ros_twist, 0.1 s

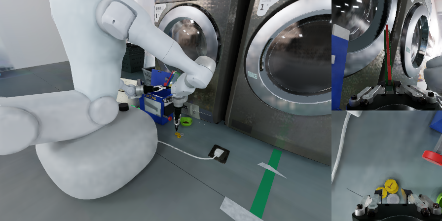R 379 -196 54, 0 1 -100, 90 45 1, 36. L 457 -66 310, 54 -83 13, -83 -49 26, 13. Camera -395 -740 728, 67 56 -49, 64 -77 0

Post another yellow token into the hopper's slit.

right_twist: {linear: {x: 0.006, y: 0.002, z: -0.070}, angular: {x: 0.00, y: 0.00, z: 0.00}}
right_gripper: {position: 0.036}
left_twist: {linear: {x: 0.000, y: 0.000, z: 0.000}, angular: {x: 0.00, y: 0.00, z: 0.00}}
left_gripper: {position: 0.000}
